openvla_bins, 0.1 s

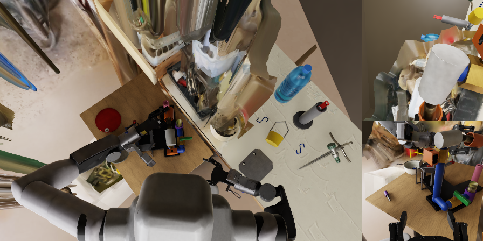R 86 195 1147, -90 -27 35, 37 -88 28, 70. L -53 -30 1131, 83 -55 6, 25 47 85, 37. Camera 1223, 1 -30 -95

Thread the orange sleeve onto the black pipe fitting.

128 128 128 128 128 128 241 128 128 128 128 128 128 0
